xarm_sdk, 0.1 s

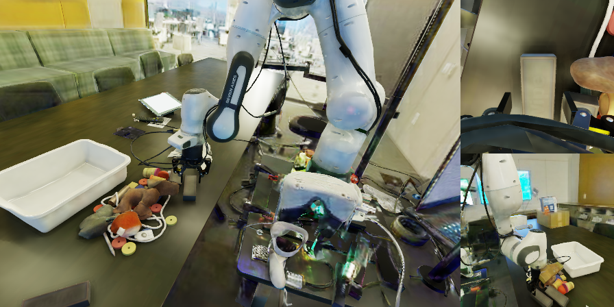R 449 20 65, -3 6 -100, 92 39 0, 63. Camera 181 650 622, 17 -84 -52, -95 -28 14
arm.set_servo_cartesian([448.6, 19.7, 65.2, -179.8, -3.5, 112.9])
arm.set_gripper_position(610)

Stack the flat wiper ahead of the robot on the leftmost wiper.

arm.set_servo_cartesian([452.1, 21.0, 47.9, -179.8, -3.5, 113.0])
arm.set_gripper_position(616)
